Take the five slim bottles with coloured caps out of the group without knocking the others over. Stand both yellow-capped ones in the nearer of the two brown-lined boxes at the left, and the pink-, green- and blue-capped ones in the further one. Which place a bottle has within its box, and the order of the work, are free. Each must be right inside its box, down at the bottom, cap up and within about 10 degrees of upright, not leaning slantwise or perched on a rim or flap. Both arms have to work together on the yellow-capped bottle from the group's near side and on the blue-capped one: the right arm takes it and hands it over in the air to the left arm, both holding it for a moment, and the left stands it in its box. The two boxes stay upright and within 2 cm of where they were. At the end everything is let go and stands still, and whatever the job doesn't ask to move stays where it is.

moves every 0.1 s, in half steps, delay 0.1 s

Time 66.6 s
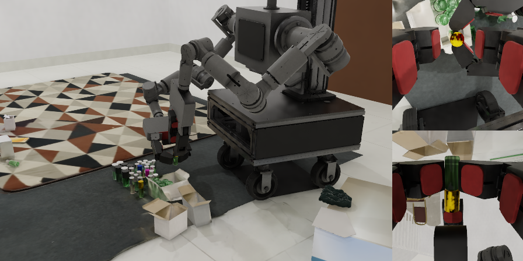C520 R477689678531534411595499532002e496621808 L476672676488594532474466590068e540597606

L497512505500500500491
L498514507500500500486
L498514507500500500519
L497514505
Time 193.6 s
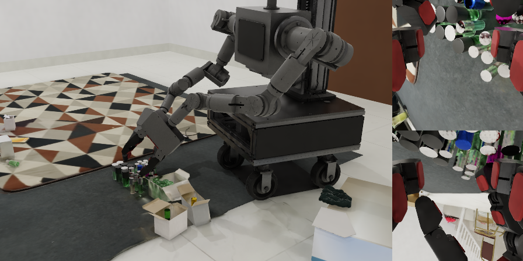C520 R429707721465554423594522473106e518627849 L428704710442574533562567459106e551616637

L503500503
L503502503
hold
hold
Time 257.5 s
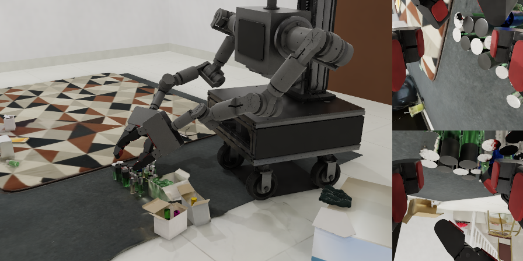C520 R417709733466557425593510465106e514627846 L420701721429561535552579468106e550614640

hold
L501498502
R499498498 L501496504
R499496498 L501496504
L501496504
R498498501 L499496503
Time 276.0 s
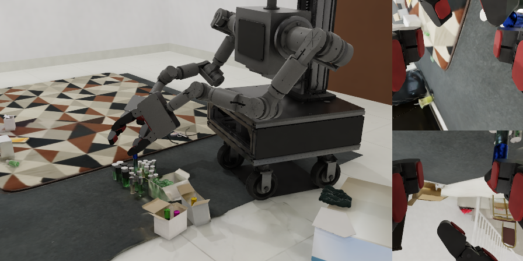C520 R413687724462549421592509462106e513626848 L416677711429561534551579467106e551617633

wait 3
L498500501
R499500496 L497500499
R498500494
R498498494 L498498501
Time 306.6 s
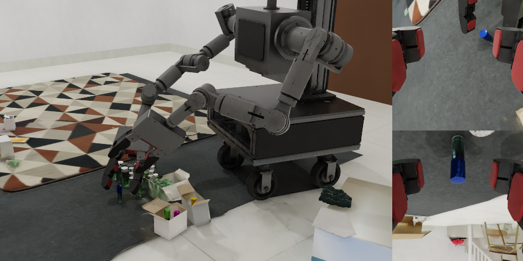C520 R414719674476568430595500468106e488604781 L425679656437567539576563515106e561617597

R499508498
R498504501e495510510
Re496508508
hold
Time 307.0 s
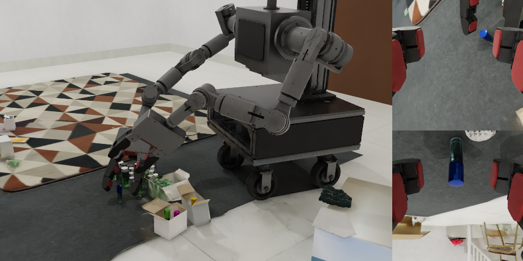C520 R414720674476568430595500468106e488605782 L425679656437567539576563515106e561617597

hold
hold
hold
hold
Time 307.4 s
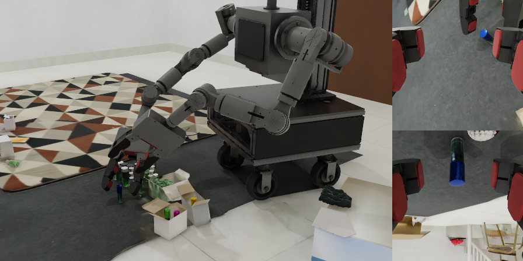C520 R414720674476568430595500468106e488605782 L425679656437567539576563515106e561617597

hold
hold
hold
hold
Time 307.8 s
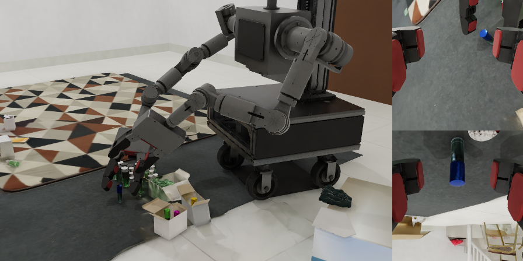C520 R413720674477568430595500468106e487606783 L425679656437567539576563515106e561617597

hold
hold
hold
hold
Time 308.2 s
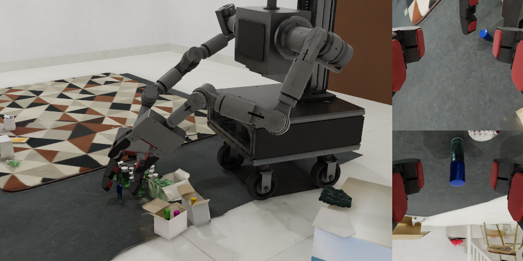C520 R413720674477568430595500468106e487606783 L425679656437567539576563515106e561617597

hold
R500506500500502500500
R502508499500504500500
R499506498
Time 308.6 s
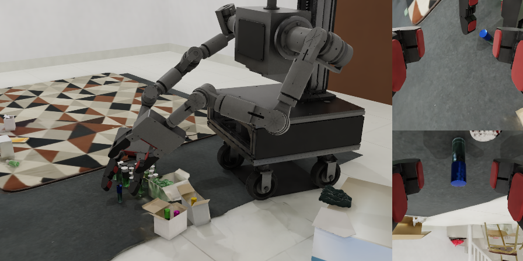C520 R413720674476568430594500467106e488606783 L425679656437567539576563515106e561617597

R502504499e517516495
R500500500500500500460e515514495
R502502499500500500460
R502500499500500500460
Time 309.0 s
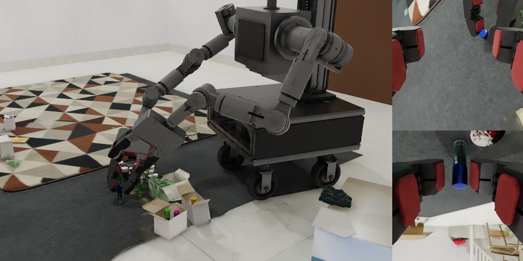C520 R413721674475568431594500466059e490608782 L425679656437567539576563515106e561617597

R500500500500500500460
R502502499500500500490
R498500501500500500487
hold
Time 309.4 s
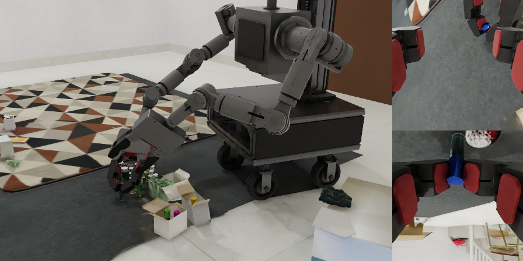C520 R414722674475568431594500467007e490608782 L425679656437567539576563515106e561617597

hold
hold
R499496503
R501494502
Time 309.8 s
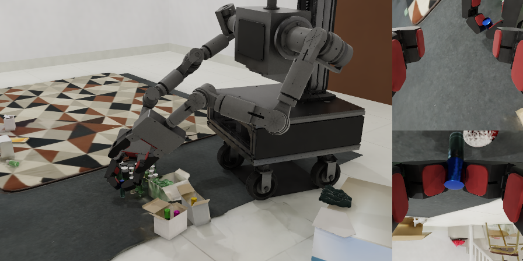C520 R414721674476568431594500467002e490609782 L425679656437567539576563515106e561617597

R503480501e549538489
R509474503
R510462505
R509456508
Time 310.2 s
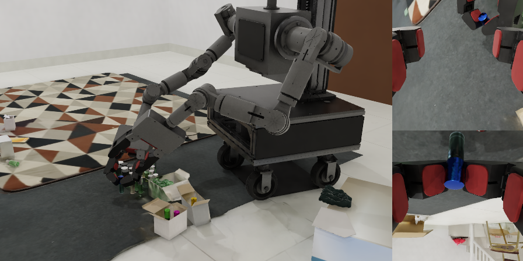C520 R413716675475567430594500466002e498614780 L425679656437567539576563515106e561617597

R506476506
R505496503e504508507
R501504502
R499504503
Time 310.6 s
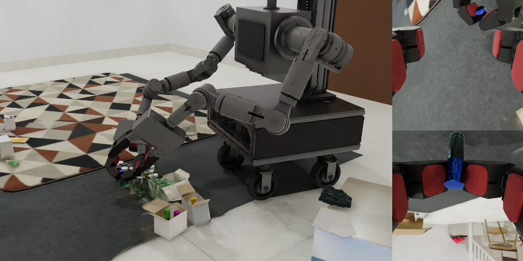C520 R415710675476567430594500467002e502617779 L425679656437567539576563515106e561617597

R497504505
R499504504
hold
hold
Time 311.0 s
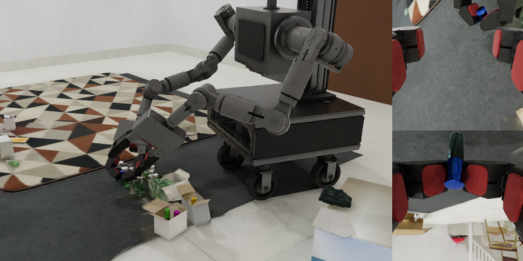C520 R415711675476567430594500467002e503617780 L425679656437567539576563515106e561617597

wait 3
R502470508
R505440517
R509430529
R515430529
R515432535
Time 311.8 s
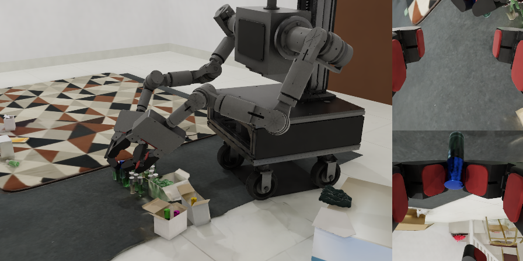C520 R415699680475567430594500466002e507620780 L425679656437567539576563515106e561617597

R516432537e511520530
R511462522e504514528
R508492506
hold
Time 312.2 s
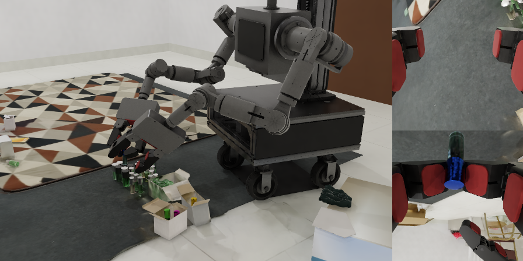C520 R417688684475567430594500467002e509623784 L425679656437567539576563515106e561617597

hold
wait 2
R491498511501502502498e500504508
R467492542499506504498e499512530
R441482581499510511498e495522558
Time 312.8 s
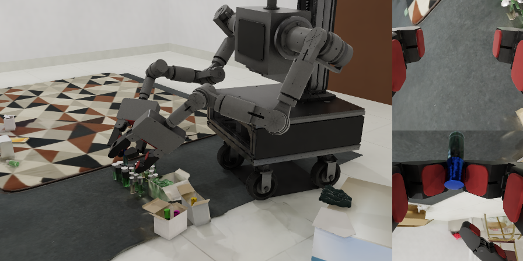C520 R417688686475567430594500466002e510624787 L425679656437567539576563515106e561617597

R430472612501512516498e496530589
R444466624501508518498e499532613
R477466622503500518498e505526632
R522472606505492515498e514518646
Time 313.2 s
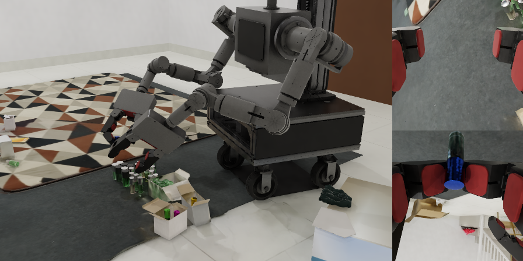C520 R404681709463564432591511460002e509629805 L425679656437567539576563515106e561617597

R577484579508484512498e523506654
R632506555509474503498e528492652
R679530539511468495498e530476646
R711544533511466488498e531466633
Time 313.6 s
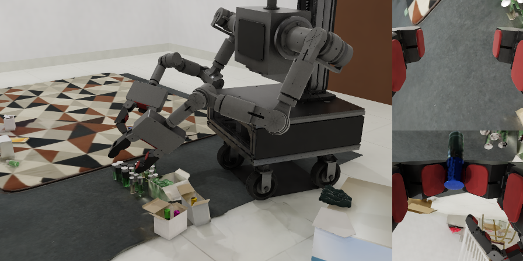C520 R423679723468565431595519474002e513630835 L425679656437567539576563515106e561617597

R725550531511466482498e529460615
R709546534510472478498e524458591
R669534531507478481498e518466566
R605520522505486488498e512478538
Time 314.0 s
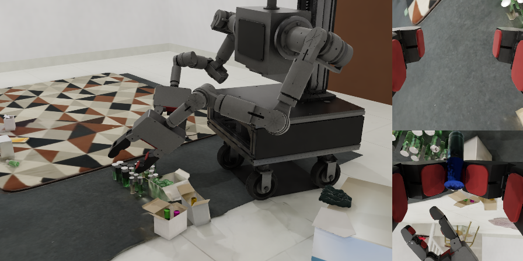C520 R467688729493572431600507497002e518623856 L425679656437567539576563515106e561617597

R541508510503496495498e503490516
R506500500
hold
hold
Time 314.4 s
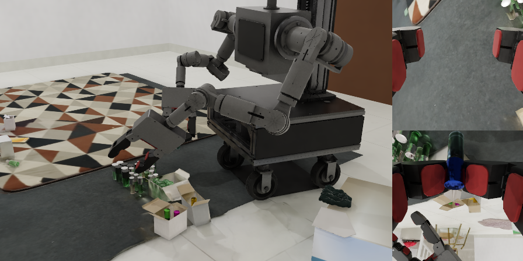C520 R476690731498573432600504500002e520621861 L425679656437567539576563515106e561617597

hold
R500512500
R500524500
R500528500
R500528500
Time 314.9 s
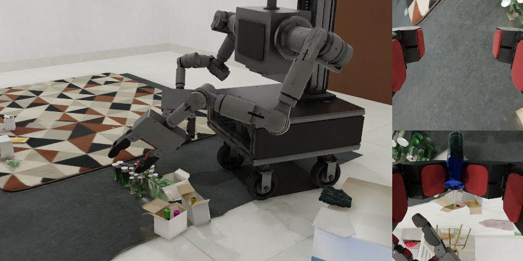C520 R475693731497573432600504500002e520621861 L425679656437567539576563515106e561617597

R500528500
R500526500
R502526499
R499528498
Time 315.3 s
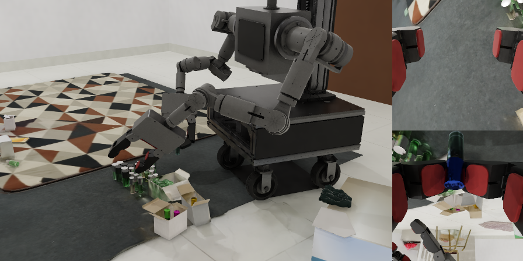C520 R475698731497573432600504500002e522622860 L425679656437567539576563515106e561617597

R499528498
R502528499
R502528499
R500526500
